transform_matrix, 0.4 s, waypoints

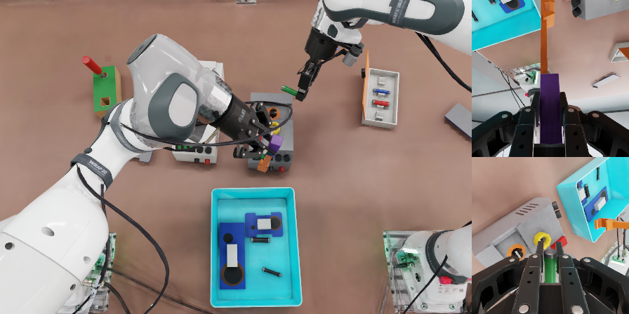R 411 -141 252, -53 27 -80, -70 39 60, 16. L 226 -45 351, -20 -65 -73, 95 -33 3, 24. Camera -38 27 1054, 32 1 -95, -1 -100 -1
right matrix: -0.475 -0.699 -0.534 0.411 -0.880 0.393 0.268 -0.141 0.023 0.597 -0.802 0.252; gripper: 0.016
left matrix: 0.254 0.945 -0.204 0.226 0.683 -0.325 -0.654 -0.045 -0.685 0.027 -0.729 0.351; gripper: 0.024

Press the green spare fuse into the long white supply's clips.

right matrix: -0.489 -0.666 -0.563 0.392 -0.872 0.377 0.312 -0.116 0.004 0.643 -0.766 0.236; gripper: 0.000
left matrix: 0.419 0.888 -0.189 0.283 0.608 -0.429 -0.668 -0.055 -0.674 0.165 -0.720 0.364; gripper: 0.000
